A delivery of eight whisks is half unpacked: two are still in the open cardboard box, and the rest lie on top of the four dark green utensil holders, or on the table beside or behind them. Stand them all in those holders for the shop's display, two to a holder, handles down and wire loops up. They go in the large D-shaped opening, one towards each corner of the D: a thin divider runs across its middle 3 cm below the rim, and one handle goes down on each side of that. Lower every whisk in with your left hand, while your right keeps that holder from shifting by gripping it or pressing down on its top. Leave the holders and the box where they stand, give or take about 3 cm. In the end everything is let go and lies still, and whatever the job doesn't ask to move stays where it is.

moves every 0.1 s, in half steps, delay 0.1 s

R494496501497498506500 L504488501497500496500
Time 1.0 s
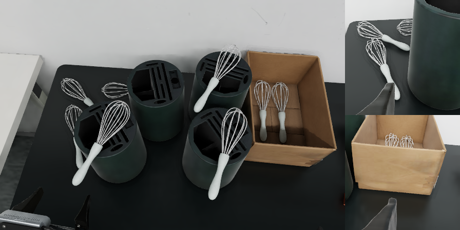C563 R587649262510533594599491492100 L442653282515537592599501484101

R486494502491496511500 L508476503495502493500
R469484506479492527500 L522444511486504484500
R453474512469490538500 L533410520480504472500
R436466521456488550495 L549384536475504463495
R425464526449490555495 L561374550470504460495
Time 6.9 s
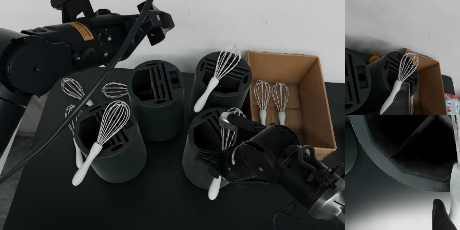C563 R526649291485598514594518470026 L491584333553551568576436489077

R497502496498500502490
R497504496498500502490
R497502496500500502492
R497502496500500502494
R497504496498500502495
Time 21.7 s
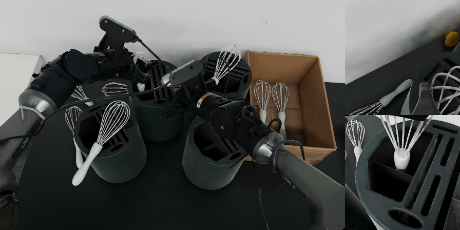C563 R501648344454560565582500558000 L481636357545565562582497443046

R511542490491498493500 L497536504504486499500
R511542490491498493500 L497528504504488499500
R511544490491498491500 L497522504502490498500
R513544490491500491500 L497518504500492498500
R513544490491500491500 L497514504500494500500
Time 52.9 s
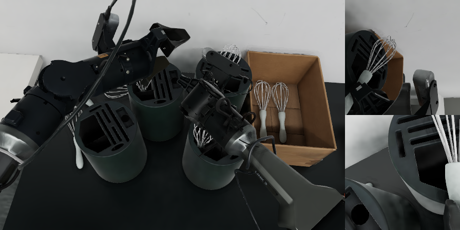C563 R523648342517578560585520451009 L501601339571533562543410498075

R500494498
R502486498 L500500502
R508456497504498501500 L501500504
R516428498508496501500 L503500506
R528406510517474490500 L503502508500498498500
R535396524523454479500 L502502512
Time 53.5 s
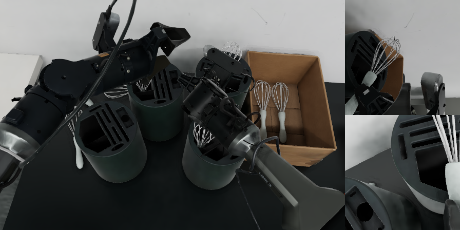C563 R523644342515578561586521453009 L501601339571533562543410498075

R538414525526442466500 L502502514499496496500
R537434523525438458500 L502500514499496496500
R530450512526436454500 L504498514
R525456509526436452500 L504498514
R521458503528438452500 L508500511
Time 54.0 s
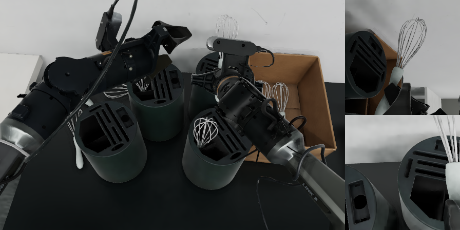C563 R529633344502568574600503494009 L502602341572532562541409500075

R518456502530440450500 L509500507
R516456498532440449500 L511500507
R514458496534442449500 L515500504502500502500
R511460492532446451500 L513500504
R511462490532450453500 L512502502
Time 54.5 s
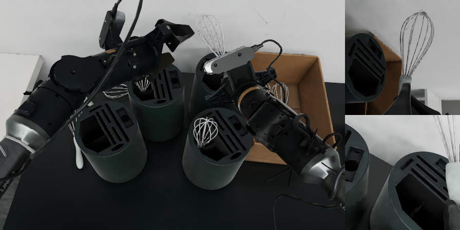C563 R533629342489557581589469534009 L503603343571532562541409500075

R509464491529458460500 L510502503502500502500
R507466493526466468500 L508502501
R506468497519476477500 L506502501
R504472499516484486500 L506500501504500503500
R504474501511492492500 L504500501
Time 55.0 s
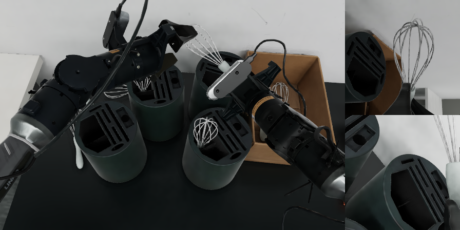C563 R534627340479550584567444549009 L504603343572532562542409499075

R503476504508496499500
R505476505506498501500
R505476505506500501500
R503476504506500503500
R503476504505500505500
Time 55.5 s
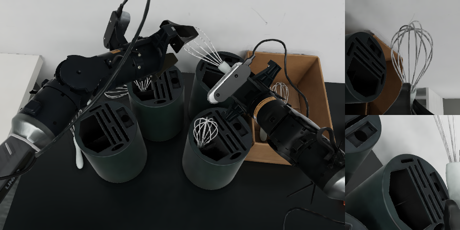C563 R535627340478549585564442550009 L505603343571532562542409498075

R503478504506500503500
R503478504506500501500
R503478504504500503500
R503476504506500503500
R503476506506500503500
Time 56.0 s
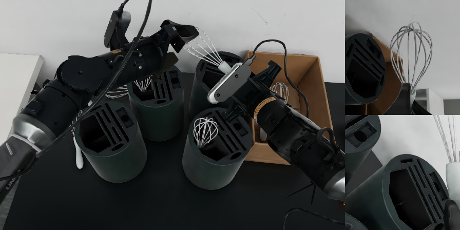C563 R535627340478549585564441550009 L505603343571532562543410498075

R503476506504500503500
R503476504
R503476504506500501500
R505476505507502505500
R503476506505502505500
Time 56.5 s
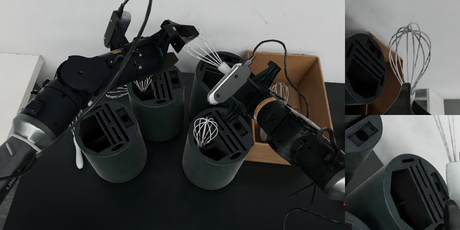C563 R535627340478549585564441550009 L505603343571532562543410498075

R503476506504500503500
R503476506
R503476506506500503500
R503474506506502503500
R503474506506502503500
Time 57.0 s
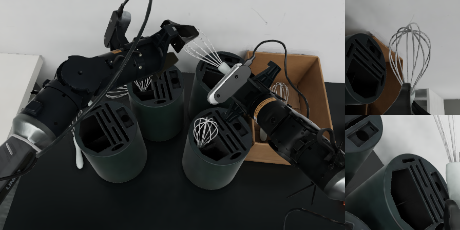C563 R534627340478549584564442550009 L505603343571532562543410498075

R503476506506500503500
R503476506
R503476504
R503476504
R503482504504500501500 L501512510496504501500
R502488502 L503524520492506503500
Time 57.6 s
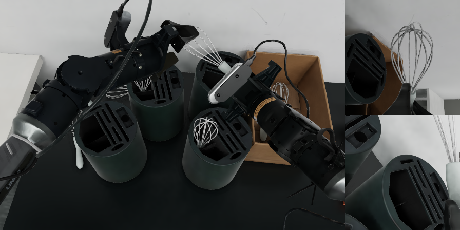C563 R534626340478548585564442550009 L505603343571532562543410498075

R500490502502500500500 L485538536489512508500
R500492502 L462548547487514510500
R500488502 L495548551486514502500
R500488502 L541546547487512494500
R501486504 L561536536491510493500
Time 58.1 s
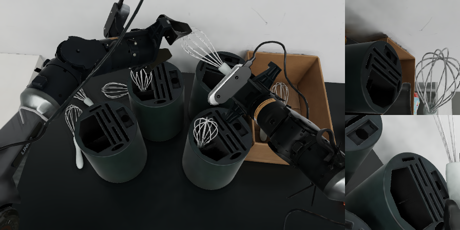C563 R535627340478549584563441550009 L503611353574539556546411501075

R501484504 L562526524493508493500
R501484504 L544512514497504494500
R501484504 L527504508497500494500
R501484504 L513498504497498494500
R503484504 L504494503
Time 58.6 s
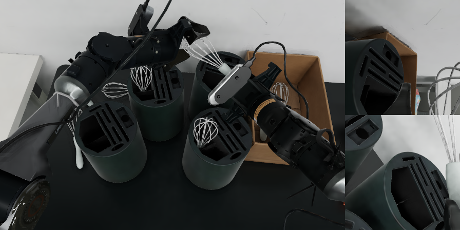C563 R535627340478549584564442550009 L513618357576539551545411501075

R501484504 L502492502497498494495
R501484504 L502494500497498494495
R501484504 L502494500497498496490
R503484504 L502496500497498496490
R503484504 L502496500497500496490
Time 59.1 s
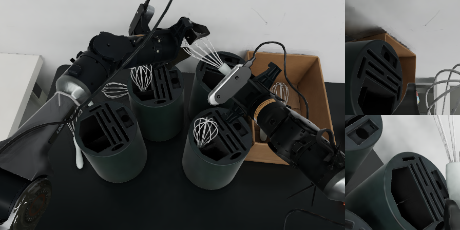C563 R535627340478549584564442550009 L513617358576539552545411501065

R501484504 L500496500497500496490
R501484504 L500496500497500496490
R501484504 L500498498497500496490
R503484504 L500496498497500496490
R503484504 L500496498497500496490
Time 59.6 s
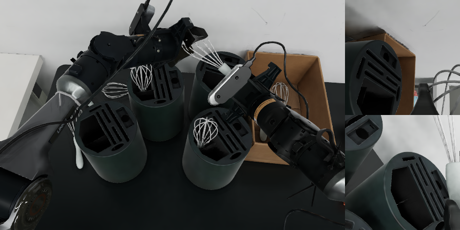C563 R535627340478549584564442550009 L513617358576539552545410501047

R501484504 L500498498497500496490
R501486504 L500498498497500496495
R501484504 L500496498497500496495
R501484504 L500496498497500496495
R503484504 L500498498497500496505
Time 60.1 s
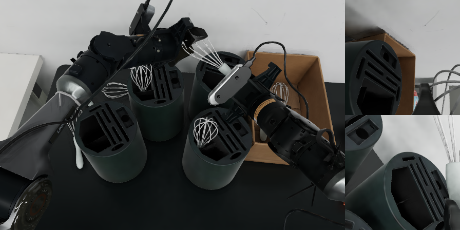C563 R535627340478549584564442550009 L513617358576538552544410501047

R501484504
R501486504
R501484504
R503484504
R503484504
R501484504
R501484504
R501484504 L501498496
R501486504
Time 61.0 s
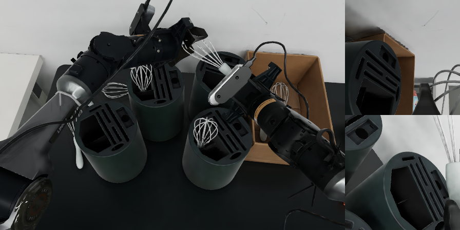C563 R535627340478549584564442550009 L514617358577538552544410501047

R501486504
R501484504
R501486504502500500536
R501486504502500500536
R501484504504500499523
R501484506
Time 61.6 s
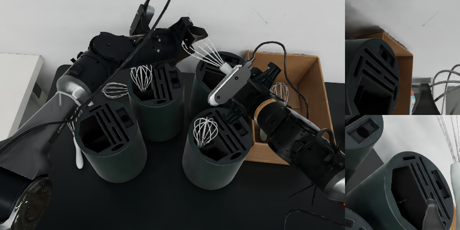C563 R535628340478549584563441551042 L514617358577538551542409503047

R503484506
R503484506
R501484504
R502482498 L501496504507502505500
R505478491 L505492505511504507500
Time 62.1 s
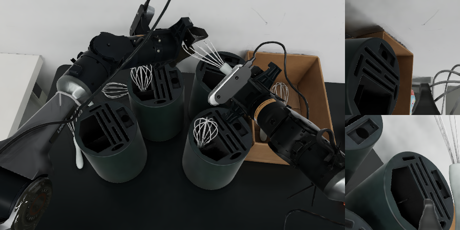C563 R535627340478549584563441550044 L514617358577538551542410503047

R511470476502502502500 L511482511528510514500
R519462463502504502500 L518472518541514521500
R535460477497512504500 L522466515552522529500
R548462498491518509500 L522464513559526533500
R554474525484520514500 L521462503557526533500
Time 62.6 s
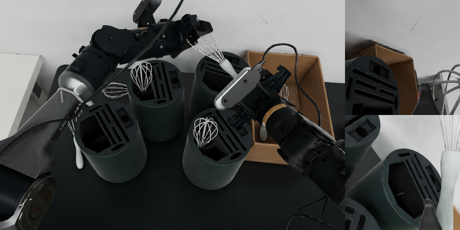C563 R538623335480550584565443549044 L516612360578535552551417479047

R557478547480520517500 L522460495553526531500
R549494562476512519495 L526462486548526526500
R539514569472504520495 L530464482546526524500
R526528571473494524490 L534470481543526523500
R515532569475488527490 L536474481543526523500
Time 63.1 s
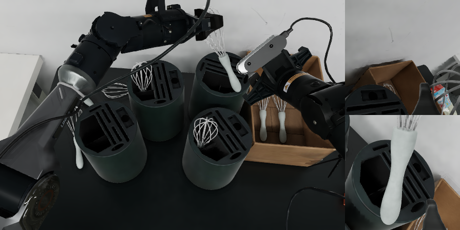C563 R547622345481561577576459550038 L520602357582531548557441442047

R507534566482480531490 L538478481543526523500
R504532564486474532490 L538480481543524523500
R500532561493466537490 L538482481545524522500
R495530557497460541490 L538482481545524522500
R490530550506460544490 L536484483543522521500
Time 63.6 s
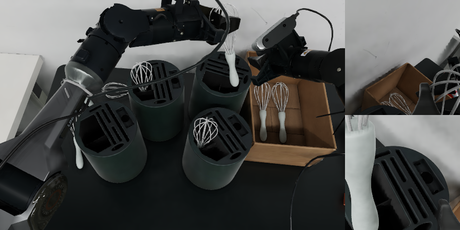C563 R549633359453562563573488567016 L528595352586529541549473417047

R485528542512460545492 L532488486541520519500
R488530532515468538494 L525504491532516514500
R491528525516476532495 L519518493526512511500
R496520515513486519495 L514528500515506506500
R499512508510492511500 L510532503504502501500
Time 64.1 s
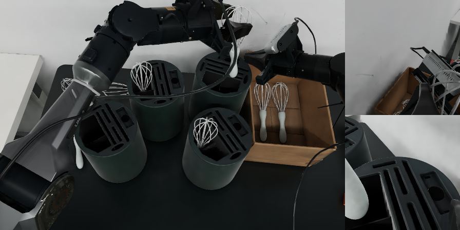C563 R547642366430545555562500579000 L533595349588529537540497408047

R500500502507496505500 L507518505
R500494500504496503500 L505506507
R502494502503498504505 L503498506
R502494502 L503496506
R502494502 L503498506
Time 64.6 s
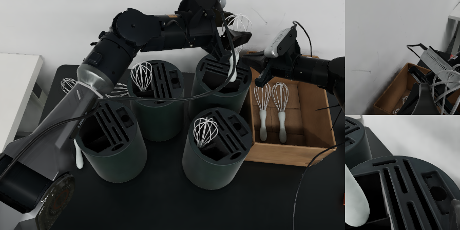C563 R547644366428542555560500580000 L533599349588530536538498408047

R502494502 L503498506
R504494501 L503496506
R504494501 L503496506
R502494502 L503496506
R502494500 L503496506
R502494500 L503496506
R502494500 L503498506
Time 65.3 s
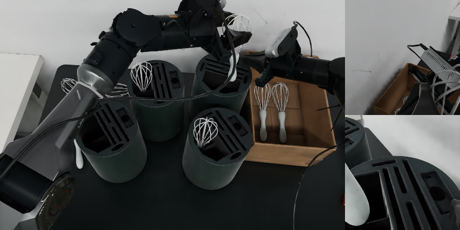C563 R547644366428542555560500580000 L533598349588530536539498408047

R502494500 L503498504
R502494500
R502494500
R500496500
R500496502
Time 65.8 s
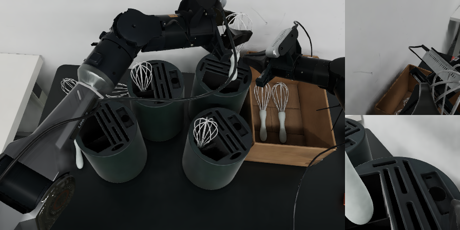C563 R547643366427541555560500580000 L533598349588529537539498408047

hold
hold
hold
R500496502
hold
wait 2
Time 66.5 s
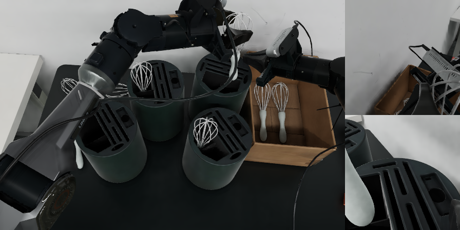C563 R547643366427541555560500580000 L534598349588529537540498408047

R502510500 L500500498500500502500
R500518498
R502526498 L502506498499502504500
R502534498 L502512500497502508500
R502540498 L506522501497502508500
R504542497 L510532499495504511500
R506538497 L514542498498504512500
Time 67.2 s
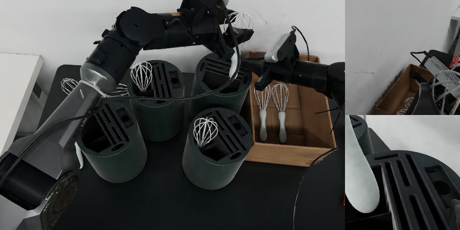C563 R547647366426540554559500581000 L534599350588530537540498408047

R506534497 L516548498498504512500
R506532497 L518560500496506515500
R506532497495502495500 L520572501496506515500
R506534497495502495500 L519588504496508517500
R506534497493502495500 L516600502498510518500
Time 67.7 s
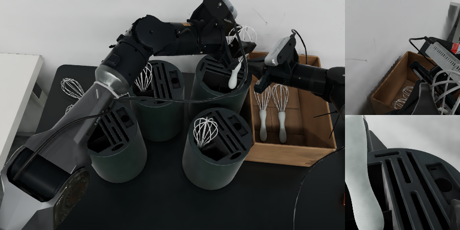C563 R547648366425537555559499581000 L539610350586538533537498407047

R506534497493502495500 L506608501498512518500
R506536497493502495500 L500614500498512516500
R506536497493502495500 L496606501498514512500
R506536497493502495500 L494596501497514508500
R506538497493502495500 L494578499497514506500
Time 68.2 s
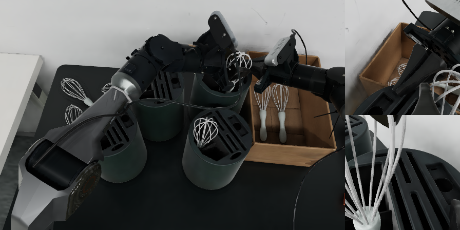C563 R547648366425537555559499581000 L541629350585546526529501404047

R506538497493502495500 L490568497497514504500
R505538495495502495500 L489554495497512504500
R505538495495502495500 L491544493496510503500
R505540495493502495500 L491532493496508503500
R505540495493502495500 L491524493496506501500
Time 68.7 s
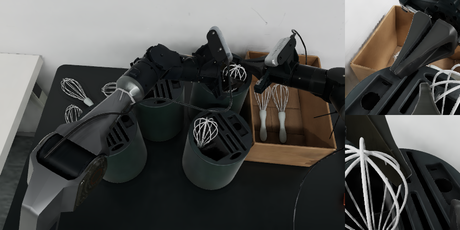C563 R547648366425537555559499581000 L540640350585547521523501403047

R503540496493502495500 L491520495496506503500
R505542493493502495500 L491520495496504503500
R505542493493502493500 L491520495496504503518
R503542494493500493500 L490516497496504503518
R503528496493500493500 L490518497496504503510
